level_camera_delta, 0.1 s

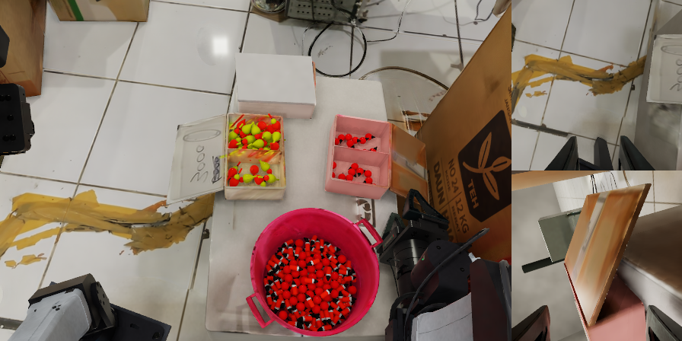R 282 663 260, 15 33 93, -23 93 -29, 63. L -264 424 258, -4 88 47, 99 -2 11, 27. Camera 713, 3 90 44, 100 -4 0

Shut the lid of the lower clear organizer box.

R501499500501500499499 L500500501500500500499
